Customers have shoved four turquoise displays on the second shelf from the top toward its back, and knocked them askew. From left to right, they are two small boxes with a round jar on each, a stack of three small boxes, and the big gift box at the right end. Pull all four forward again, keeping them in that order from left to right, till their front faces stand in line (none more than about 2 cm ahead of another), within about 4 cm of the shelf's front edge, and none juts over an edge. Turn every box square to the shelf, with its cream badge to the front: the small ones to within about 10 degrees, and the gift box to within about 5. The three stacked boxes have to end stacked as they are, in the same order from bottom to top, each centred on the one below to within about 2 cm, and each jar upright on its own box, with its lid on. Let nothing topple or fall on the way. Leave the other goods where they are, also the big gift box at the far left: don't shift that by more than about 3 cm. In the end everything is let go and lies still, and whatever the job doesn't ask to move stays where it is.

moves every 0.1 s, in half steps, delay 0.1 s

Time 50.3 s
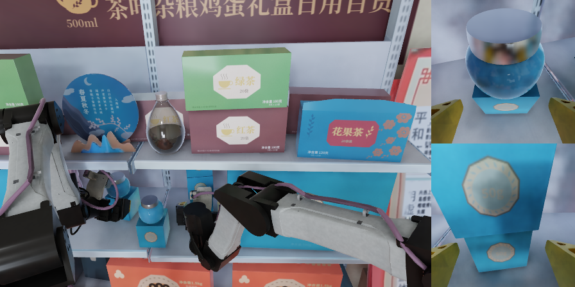C528 R489651439496512599600503504095 L421644438527544586595501470093

R498534500495490493500 L504518502494498495500
R501536506495490493500 L505516509
R503536512495490493500 L507516513
R502534520497488494500 L508516515
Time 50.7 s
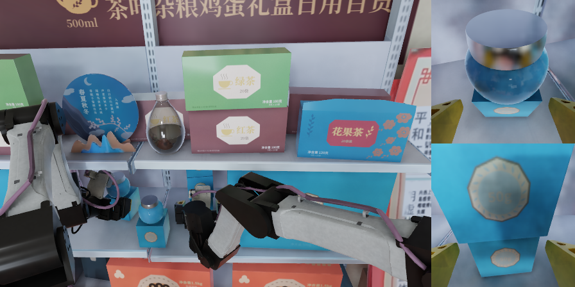C528 R488651441494511599600503506095 L421644440527544586595500470093

R499534524497488492500 L508518517
R496534518495488491500 L507520513494498497500
R497536512493488491500 L505520511494498497500
R496538500493490491495 L502520502494498495495
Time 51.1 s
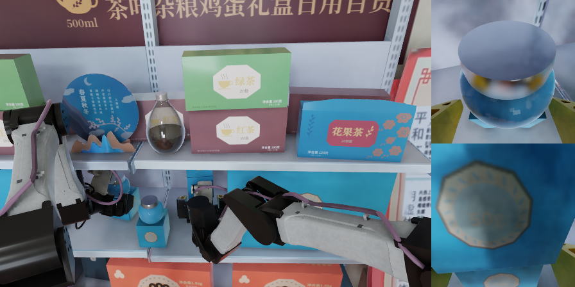C528 R489650447493509599600503507095 L422643444527544586595501470093

R495538493493490491495 L500520498494498495495
R497538488493492491492 L501520494494498497492
R499538488493492493492 L501518494496498498492
R499534488495494493492 L501516494496498498492
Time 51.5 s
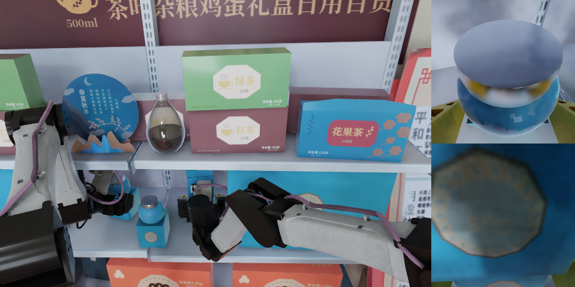C528 R488651448491510599600502509087 L422644444527544586595500470085

R499532488495494493492 L501516494496498498492
R501528488494494495492 L500512496496500498492
R499518492496496498492 L500506500498500498492
R498506496498498500492 L500502500500500500492
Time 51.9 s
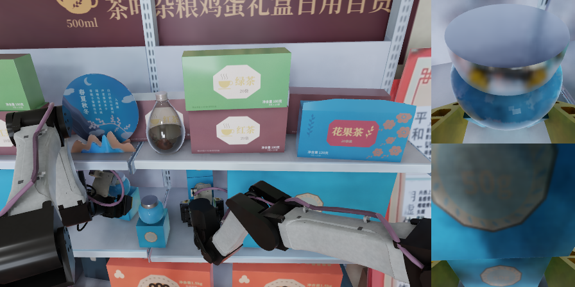C528 R488654446489512599599500511075 L422646444526545585596499471074

R500504498500500500492 L500502500500500500492
R502504498500500500492 L500502500500500500492
R502502498500500500492 L500502500500500500492
R500502498500500500492 L500502500500500500492
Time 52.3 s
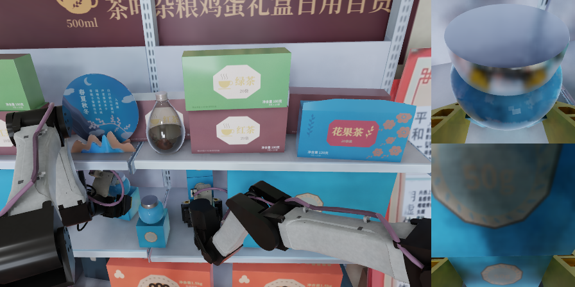C528 R488655446489512599599500511068 L422646444526545585596499471070

R500504498500500500495 L500502500500500500495
R500504498500500500506 L500502500498500500506
R501502494 L500502496
R501502490 L499502492
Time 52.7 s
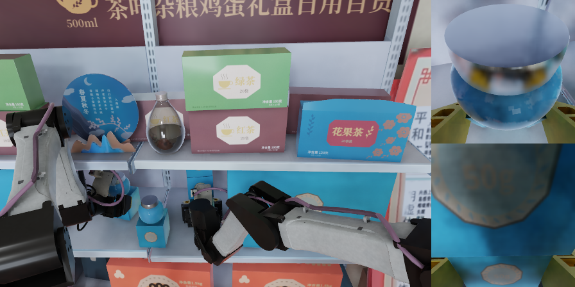C528 R488655446489512599599500511068 L422646444526545585596499471069

R502504478500502500500 L500500482498496500500
R501504470 L499500472498492500500
R505504460496508498500 L499500456496488500500
R502504448494510497500 L498498445496486500500
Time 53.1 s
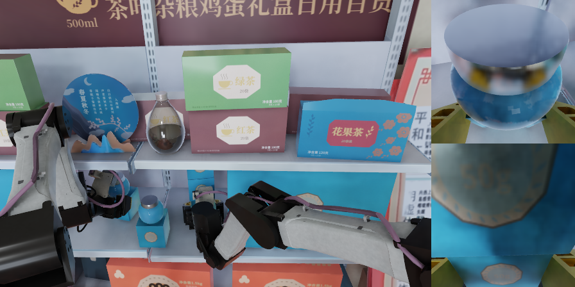C528 R489654444488510599599500512068 L422646442525544586596499473069

R498504433494512497500 L499498437494484499500
R494502425496512500500 L498498433492484501500
R491502422496510500500 L498496431490484501500
R491502420496510500500 L496496431490482501500
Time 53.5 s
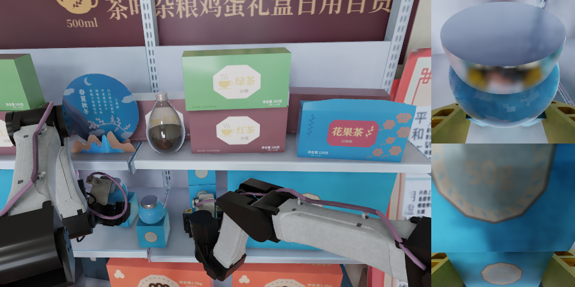C528 R490655435492510599600500508068 L423646434518545588598499480070

R492500425496510500500 L494496433492482501500
R494500431496510500500 L491494439492482499500
R494498445496510500500 L489492452494484499500
R495498455496508498500 L488492460496486500500
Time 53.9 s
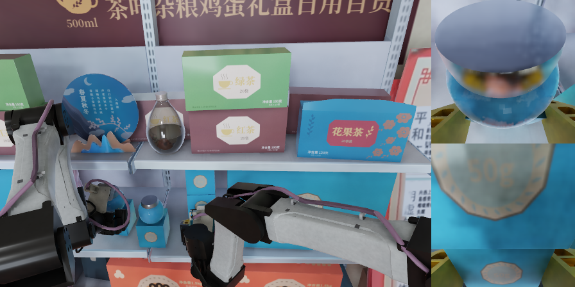C528 R490655423496510599600500504068 L424646425512547587599499486070

R494498463496508498500 L488492466496486500500
R494498467496506498500 L487492468496488500500
R493496469496506498500 L485492472498488500500
R493496471496506498500 L487490474498488500500
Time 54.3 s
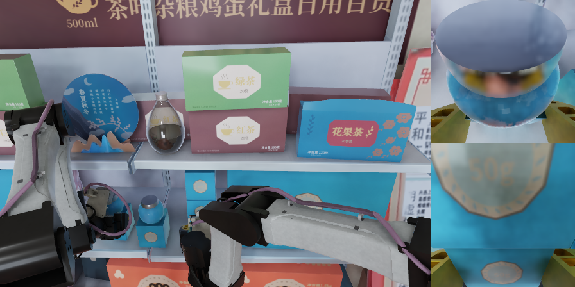C528 R490655418498510599600500502068 L424646420509549587600499490070

R491496477496504498500 L486490478498490500500
R490496479496504498500 L486490478500490500500
R490496479496504498500 L486490478500490500500
R491496477496504498500 L486490478500490500500
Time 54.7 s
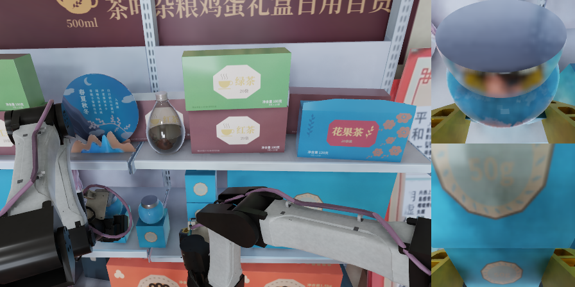C528 R491655416499510599600500500068 L424646418507550587600499493070

R490496481 L488490485500492502500
R489496487 L487490488502494502500
R489496491 L489490493
R489496493 L489490493
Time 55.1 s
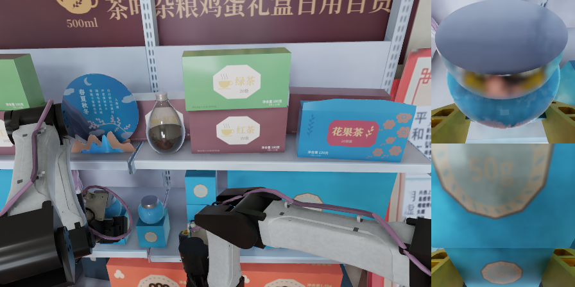C528 R491655414500510600600501500068 L424646417506550586600498494070

R489496493 L489490493
R489496493 L489490495
R489496495 L490490499
R490496499 L494490503
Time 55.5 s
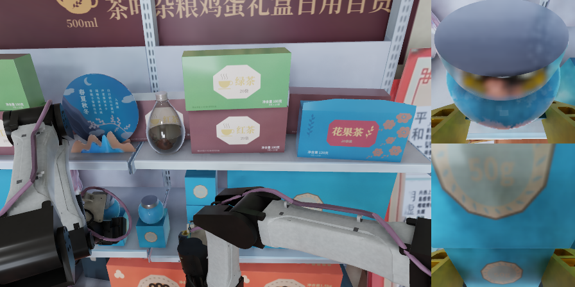C528 R491655413501511599600500498068 L423646415504551586600498496070

R490496501 L495492506
R492496501 L497492508
R492496501 L497492506
R494498501 L499492506
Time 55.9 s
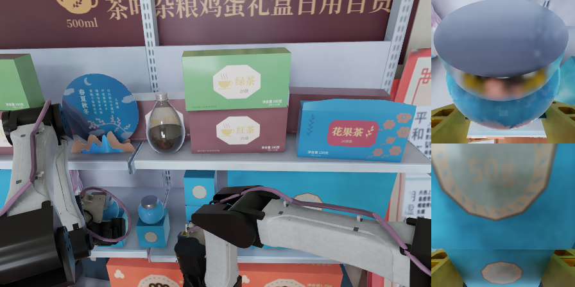C528 R490655413503512599600500497068 L423646414504551586600499497070

R494498501 L499492506
R494496501 L499492506
R494496501 L499492506
R496498502 L499492506
R496498502 L499494506
R496498502 L499494506
R496498502 L499494506
R496498502 L499494506
R496498502 L499494506
R496498502500498502524 L499494506502500500525
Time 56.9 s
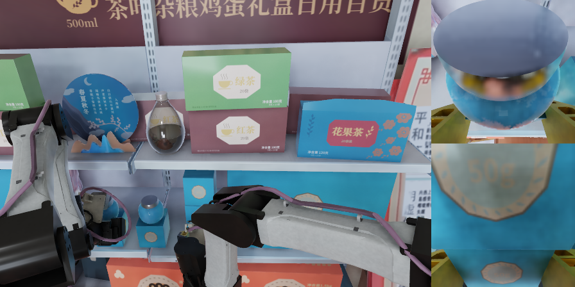C528 R490655413503512599600499497068 L423646414504551586600499497070

R496498502500498502524 L497494506502500500525
R500494502502500504515 L500496504500500500515
R507488505503506506500
R513486508505508507500 L502504496
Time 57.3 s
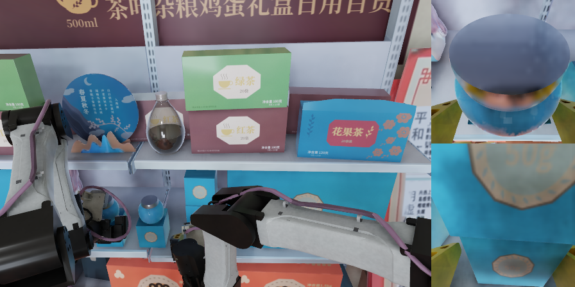C528 R488656412498514599600497503091 L422644416503549587600500497093

R513488508503508506500 L505508494
R511484491501506506500 L504508480492500497500
R507482475497504506500 L504504468490500497500
R506476448493500505500 L502498446486502498500
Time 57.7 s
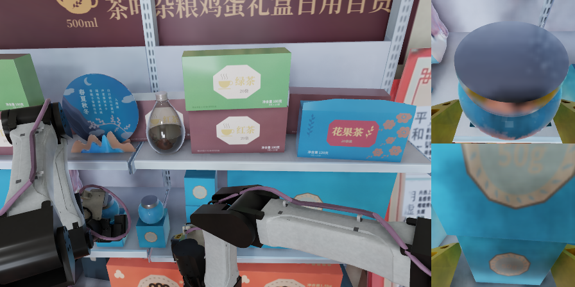C528 R489656411499515599600496502091 L422644415502549587600500497093

R496470429489494509500 L498492431484502498500
R492470427489492509500 L499492434486502500500
R496468429485488510500 L501488434486504500500
R505472438483488508500 L507486438488508501500
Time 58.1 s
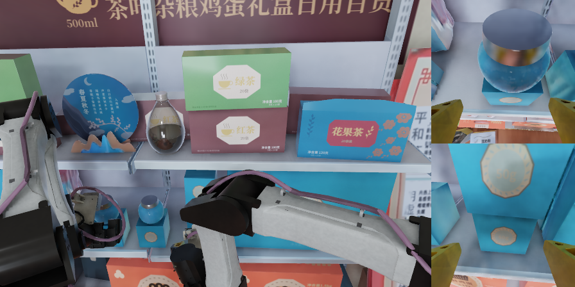C528 R490653400495522597600495506091 L420641406501555584600499500093

R511478443481486506500 L507484440488508501500
R501488460485488506500 L507492457492508499500
R498494468485488506500 L510496461492508499500
R499498472486488502500 L512500461490508499500
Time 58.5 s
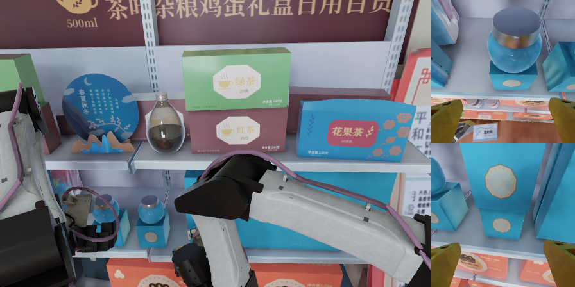C528 R492648392489529595599498512091 L419638399500558582600500500093

R501498472486488500500 L512496461490508499500
R499498476488488501500 L512496467492508497500
R497498477490488501500 L514502469492506497500
R496500479490490501500 L516506468491506495500
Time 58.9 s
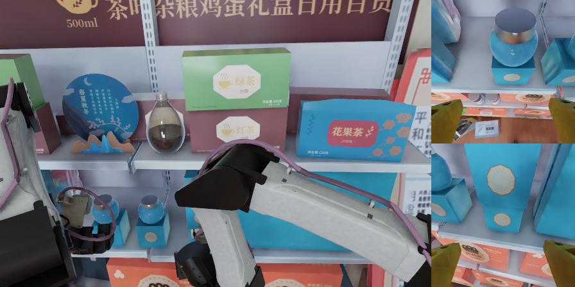C528 R493646389484534593599498517091 L419635395500559581600501500093

R496500481490490501500 L516506468491506495500
R496498481492490501500 L513502471492506497500
R496498483492492501500 L513504475492506497500
R497502488494494501500 L515508478493506495500
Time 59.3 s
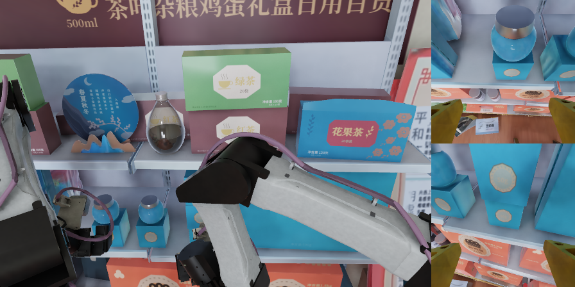C528 R494645387481538591598499521091 L419634392500560580600501500093

R495504491496496502500 L514510481493506495500
R495504493 L514510483493506495500
R497504494 L516512484493506495500
R497504494 L516512484493506495500
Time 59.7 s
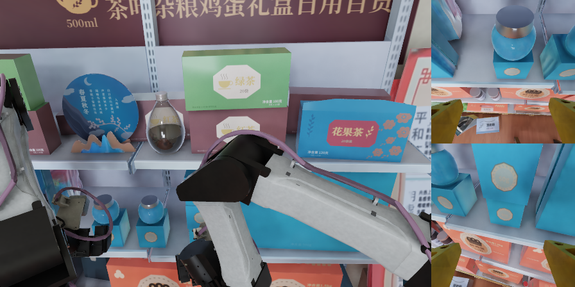C528 R493645386480539590597499523091 L419634392500560580600501500093

R497504494 L518514484493506493500
R498504496 L516512486494504495500
L509508491496504496500
L507506493
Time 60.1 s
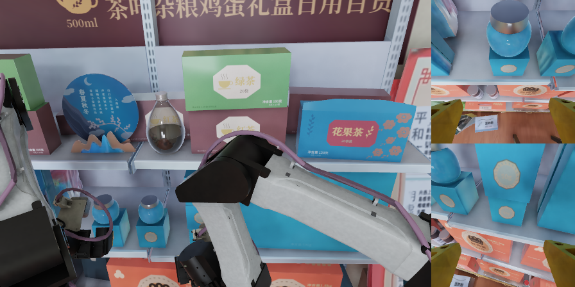C528 R493645385479539589597500523091 L420634391502562579600500498093

L505506494
L502504498
hold
hold
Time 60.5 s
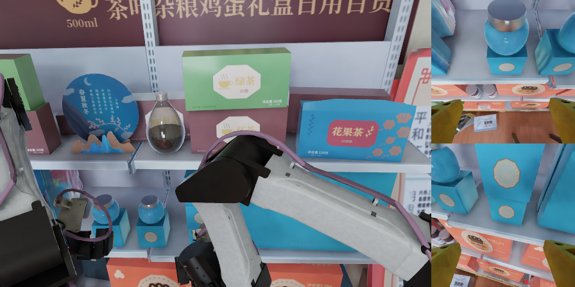C528 R493646385479540589597500523091 L421635390504562578600499497093

hold
hold
hold
hold
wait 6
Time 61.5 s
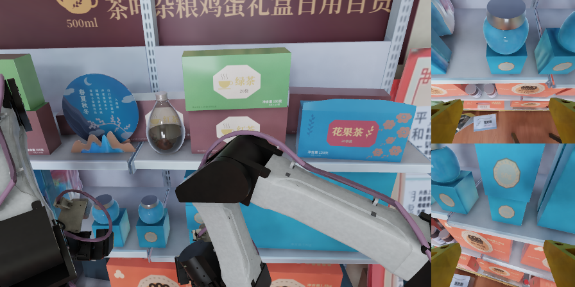C528 R493646385479540589597500523091 L421635390504562578600498497093

done
